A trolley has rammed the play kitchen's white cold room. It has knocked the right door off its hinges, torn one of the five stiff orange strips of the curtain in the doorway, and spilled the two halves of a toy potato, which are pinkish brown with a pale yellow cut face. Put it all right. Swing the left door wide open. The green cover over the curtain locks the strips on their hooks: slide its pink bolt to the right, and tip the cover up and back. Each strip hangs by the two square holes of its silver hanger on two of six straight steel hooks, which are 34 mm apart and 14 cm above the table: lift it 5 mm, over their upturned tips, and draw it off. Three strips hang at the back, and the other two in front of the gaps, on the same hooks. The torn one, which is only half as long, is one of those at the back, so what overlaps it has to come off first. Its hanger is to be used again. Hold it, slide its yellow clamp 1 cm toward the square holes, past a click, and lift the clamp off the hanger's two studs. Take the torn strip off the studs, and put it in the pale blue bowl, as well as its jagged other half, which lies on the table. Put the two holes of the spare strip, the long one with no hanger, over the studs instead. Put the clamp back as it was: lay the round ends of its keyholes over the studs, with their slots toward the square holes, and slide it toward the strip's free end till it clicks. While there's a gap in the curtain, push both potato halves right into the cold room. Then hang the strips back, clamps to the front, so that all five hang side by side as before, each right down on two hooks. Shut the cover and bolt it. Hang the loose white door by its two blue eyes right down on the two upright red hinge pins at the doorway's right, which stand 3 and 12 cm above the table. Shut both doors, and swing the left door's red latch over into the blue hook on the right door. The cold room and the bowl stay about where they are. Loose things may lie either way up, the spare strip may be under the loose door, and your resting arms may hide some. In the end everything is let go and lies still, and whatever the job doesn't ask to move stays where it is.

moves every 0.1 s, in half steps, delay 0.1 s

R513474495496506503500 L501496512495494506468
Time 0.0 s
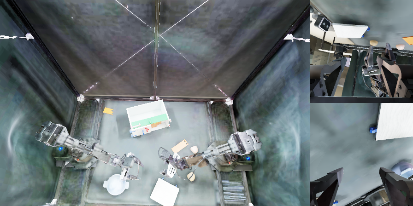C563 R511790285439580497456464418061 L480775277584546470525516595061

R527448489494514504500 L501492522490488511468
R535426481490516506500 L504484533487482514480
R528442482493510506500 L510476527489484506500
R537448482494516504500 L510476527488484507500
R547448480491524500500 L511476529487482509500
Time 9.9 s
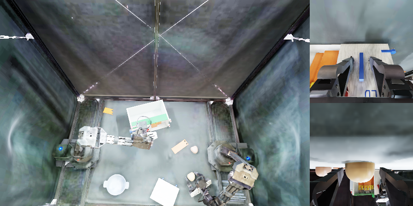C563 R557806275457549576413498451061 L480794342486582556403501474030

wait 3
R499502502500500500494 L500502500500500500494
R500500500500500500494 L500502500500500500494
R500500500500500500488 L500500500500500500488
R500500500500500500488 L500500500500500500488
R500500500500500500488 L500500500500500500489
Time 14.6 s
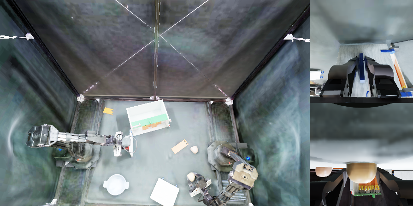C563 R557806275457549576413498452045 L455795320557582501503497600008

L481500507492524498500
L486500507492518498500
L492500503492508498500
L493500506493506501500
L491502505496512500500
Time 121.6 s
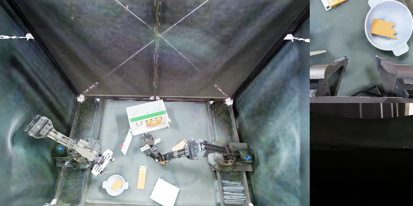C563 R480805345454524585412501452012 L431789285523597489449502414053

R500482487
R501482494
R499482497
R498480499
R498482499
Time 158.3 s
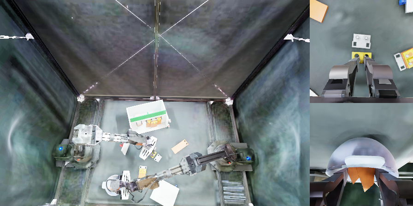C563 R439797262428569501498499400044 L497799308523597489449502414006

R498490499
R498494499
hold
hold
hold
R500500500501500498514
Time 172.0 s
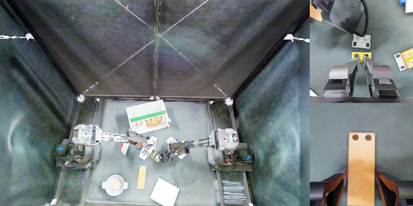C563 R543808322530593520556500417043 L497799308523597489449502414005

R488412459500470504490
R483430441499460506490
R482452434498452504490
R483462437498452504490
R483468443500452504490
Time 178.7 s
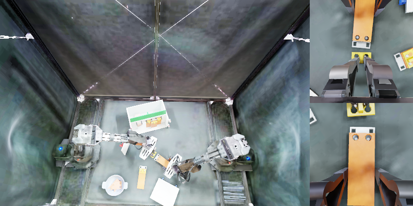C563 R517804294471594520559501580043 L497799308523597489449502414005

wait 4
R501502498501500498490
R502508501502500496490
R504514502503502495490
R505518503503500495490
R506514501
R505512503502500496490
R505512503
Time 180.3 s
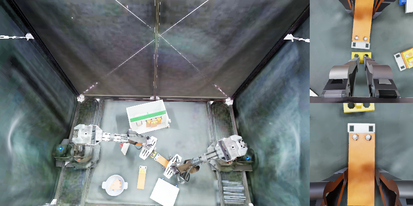C563 R518807294474594522560498580043 L497799308523597489449502414005

R504504500
R503504499
R503504499
R503504499
R503504499
R503504499
R503504499
R503504499
R503504499
R503504499
R503504499 L518502491501504498496
R503504499 L532502484500508496496
R504504500 L534504483500508496496
R504504500 L532508480501508498496
R504504500 L528508482501506498496
R504504500 L526506483501508498496
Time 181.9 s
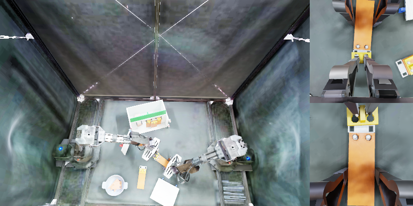C563 R518807294474594522560498580043 L502799305525596489446504416005

R504504500 L521506488501506498496
R504504500 L520506490
L515504492
L510510494499504502496
L507514494
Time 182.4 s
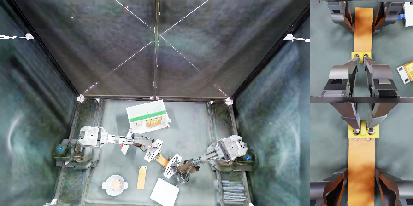C563 R518807294474594522560498580043 L506800304525596488444505417005

L504516495
L504510497
L505506498
L504504497
L504504497
L504504497
L504504497
L504504497
L504504497
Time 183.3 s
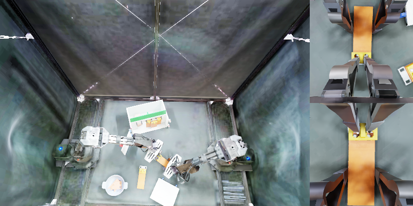C563 R518808294475594522560498580043 L506802303524596488443504418005

L504502497
hold
hold
L500504500501502503496
L498510499
L498514499
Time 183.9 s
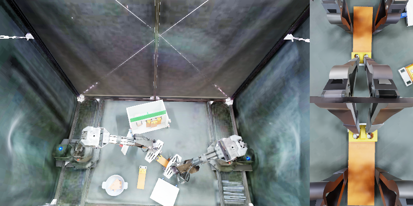C563 R518808294475594522560498580043 L506803303524596488443503418005

L496516498500500504496
L497510501
L499504502
L499504502
L499504502
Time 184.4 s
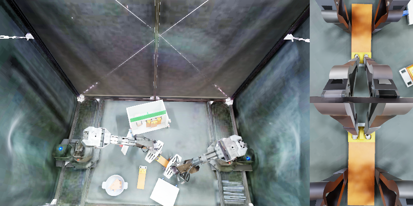C563 R518808294475594522560497580043 L506804303522597487442503419005

hold
L496502503
L496502503
L496502503
L496502503
L496502503
L496502503
L497504501
hold
R497500501 L501502498
R495498502 L503502495
R494500504 L505502494
R494500504 L508502488
R491500505 L510502487
R490500506 L515502487
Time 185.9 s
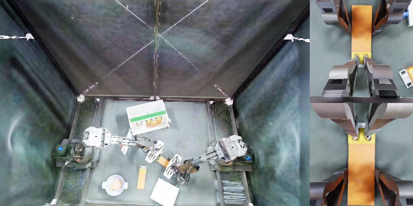C563 R518808294475594522560497580043 L507804302521597488442502418005

R488498507 L517502488
R486498507 L516502485
R485498508 L518502484
R487498509 L520500485
R487498509 L518500484
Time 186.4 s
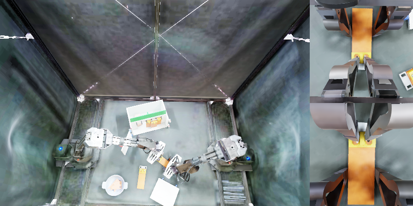C563 R518808294476595522561497579043 L508804301520597488442502419006

R487496509 L515502487
R485498508 L515500487499500493496
R485498508 L515500487
R485498508 L515500487
R485496508 L515500487
R485496508 L515500487
R485496508 L515500487
R485496508 L515500487
R485496508 L515500487
R485496508 L515500487
R485496508 L513500486
R485496508 L513500486
R490498506 L509500491499500497496
R495498502500498500490 L504500495
R500500500 L503500499500500500496
L500502500
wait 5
L502500501500500500540
L502500501500500500540
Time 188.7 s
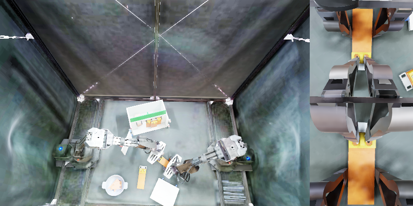C563 R519808294476595521561497580043 L509805301519597488442502419010

L502498501500500500540
L503496499498500499527
L503496499498500499514
L502496501501500498505
L502496501
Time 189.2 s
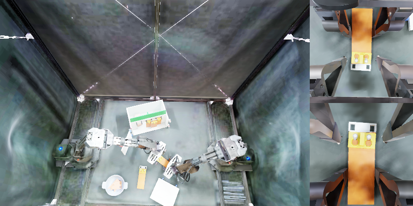C563 R518808294476595521560497580043 L509805301519597488442501418060

L502496501
L502496501
L502496501
L502496501
L493492506
L489486510499502497500
L484484515
L490480513
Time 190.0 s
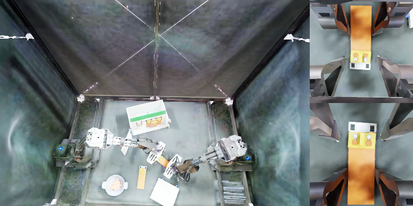C563 R518808294476595521560497580043 L507805301518598488441501419060

L491480515
L489480515500500496500
L489478515
L490476517
L491480515498500495500
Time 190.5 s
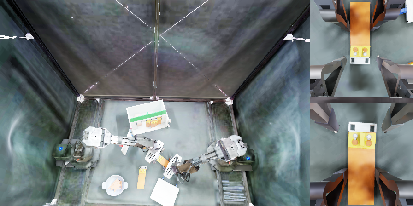C563 R518808294476595521560497580043 L505804303519597488441502420060

L494482513
L498486510
L498488508
L499488506
L500490504
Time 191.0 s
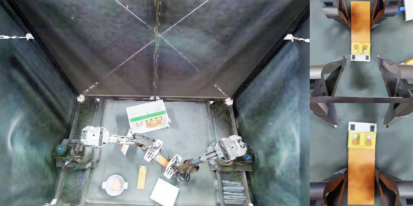C563 R518808294476595521560497580043 L504802304521597487440502420060

L498494504
hold
hold
hold
hold
R500500500500500500518
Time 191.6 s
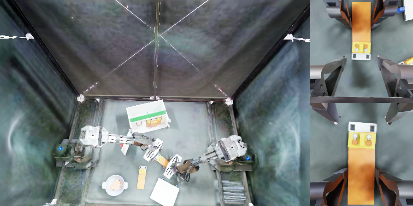C563 R518808294476595521560497580043 L504801304522597487441502420060

R501500498500502500518
R498498499500500500513
R496496498
R496496498
R496496498
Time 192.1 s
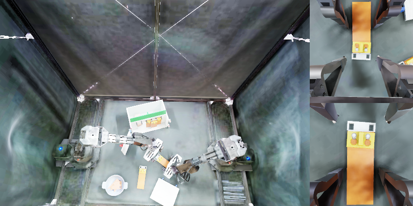C563 R519808294476595522560497580059 L504801305522597487441502420060

R496496498
R496496498
R496496498
R516460479498504504500
R534424461497506505500
R530410441492514516500
R522418435487524523500
R515434436485528526500
R511442439485530528500
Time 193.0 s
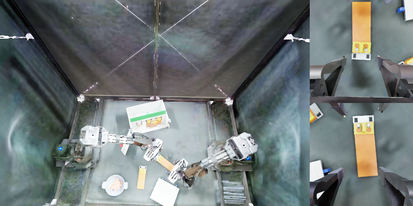C563 R524795285471594520570506571059 L504801304522597487441502420060

R507450437485528528500
R507456437486528529500
R507464439486528529500
R507466437486528529500
R505470438486528529500
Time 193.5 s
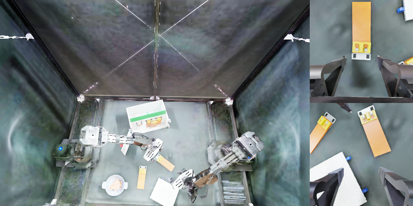C563 R528788272458589519582528550059 L504801304522597487441502420060

R504472435486526531500
R501476432483526532500
R501482432484526530500
R499488431484528530500
R502492430484528530500
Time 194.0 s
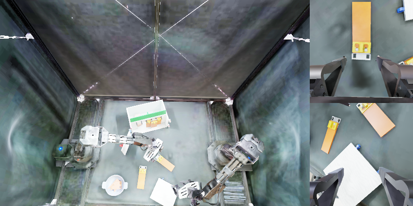C563 R531785260446581521584549525059 L504801304522597487441502420060

R500496429486528531500
R502500430484528530500
R503506428483528532500
R503510428483528532500
R504516431484526530500
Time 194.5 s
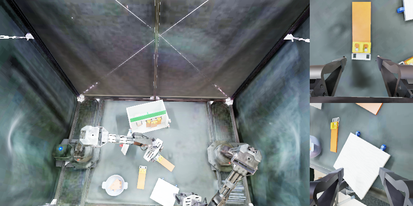C563 R533788248436572528574567498059 L504801304522597487441502420060

R502516439485522526500
R500512449487518523500
R499508455489514519500
R498504462491510515500
R496502465491508514500
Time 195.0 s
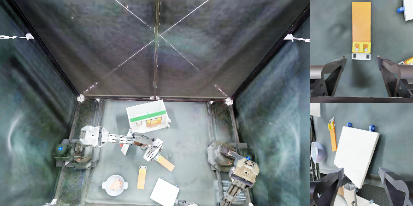C563 R535794239431564534562576482059 L504801304522597487441502420060

R497500468490506511500
R497498470490506511500
R497496470490506511500
R498496472490506511500
R498496472490504511500
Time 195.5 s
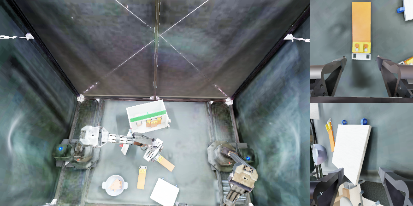C563 R535797235430562537557579476059 L504801304522597487441502420060

R496492476493502510500
R494488480492500507500
R495486482493500506500
R494484484493500506500
R495484482493500506500
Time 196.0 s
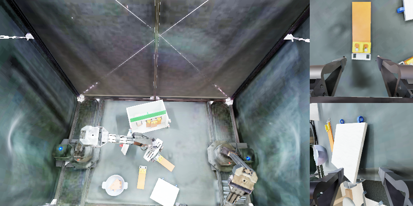C563 R535799234430560537555580474059 L504801304522597487441502420060

R494484484493500506500
R496486485493500506500
R496486485493500506500
R496486485494498504500
R496486485494498504500
R496486485496498505500
R496484485496500505500
R496486485496498505500
R496486485496498505500
R494486484494498504500
R494486484494498504500
R496486485494498504500
R495486487496498505500
R496486485496498505500
R496486485496498505500
R492476474490498506500
R489468466487496509500
R491468467489496510500
R495472473489498508500
R495478482490498506500
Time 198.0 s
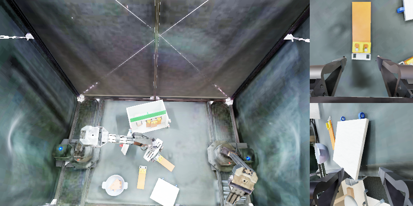C563 R535797233429560536554580473059 L504801304522597487441502420060

R496484489494500504500
R498488495496500503500
R499492497
R498494499499500502500
R498492499
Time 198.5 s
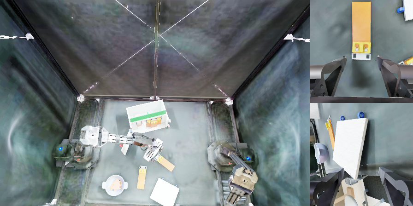C563 R535798232429560536554580473059 L504801304522597487441502420060

R497490496
R495490496
R497492496
R497492496
R495490496
R495490496
R497492496
R495490496
R495490496
R497492496
R497492496
R495490496
R495490496
R495490496
R495490496
R497492496
R495492496
R497492496
R497492496
R497492496
R497492496
R497492496
R497494496
R499494497
R499494497
R499496497
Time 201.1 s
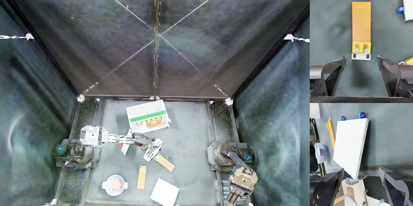C563 R535797233428560536554580474059 L504801304522597487441502420060

R499496497
R499496497
R499496497
R499496497
R499496497
R499496497
R499496497
R499496497
R499496497
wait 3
R500498500498500499471
R500500500498500499471
R500500500500500500483
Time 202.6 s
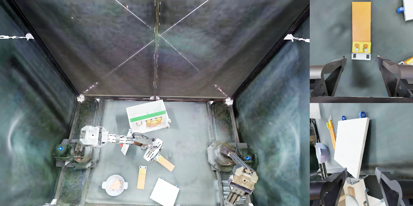C563 R535797232428560536553580473041 L504801304522597487441502420060

hold
hold
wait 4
R488516507 L516506490504502506500
R474528514 L533510476508502511500
R466536521 L531524477508502511500
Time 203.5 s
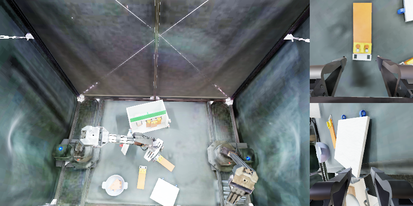C563 R534797232428560535553580472031 L505801304520597488441502419060

R466538526 L519528483506504507500
R475532521 L511524494
R480524519 L508524502
R483518518 L504526502
R484516519 L506524501
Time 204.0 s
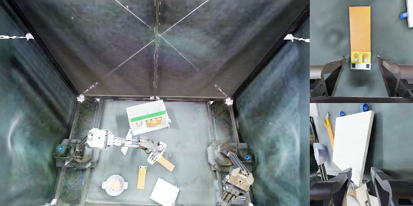C563 R527801235427560534552580471031 L508805301516598490439502421060

R491516515 L502520501
R491514515 L500516500
R491514515 L499512502
R487514518 L499512502
R487514518 L499512502
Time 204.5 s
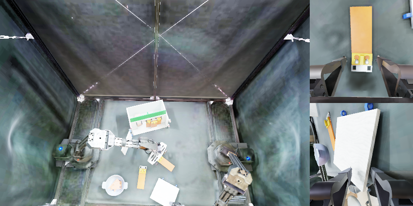C563 R524801236427560534552580471031 L509807301517598490439503421060

R493512514 L499510502
R499512511 L499510502
R500512509 L499510502
R500512509 L500508500
R503512508 L500504500
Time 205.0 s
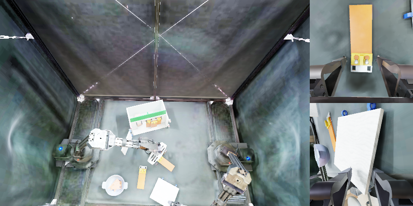C563 R523801237427560535552580471031 L509808301516598490439502421060

R503512508
R503512508
R502512510
R502512510
R501510507
R501510507
R503510508
R502510505
R502508505
R504508506
R502508505
R502508505
R502508505
R502508505
R502508505
R502506505
R502506505
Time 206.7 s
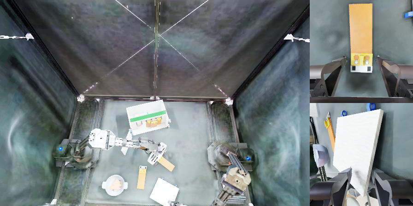C563 R522802238428560535553580472031 L509808301516598491439502421060

R502504505
R503504504
R503504504
R503504504
R503504504
R503504504
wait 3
R500500500498500499468 L498502499500500500468
R500500500498500499468 L499498502500498500468
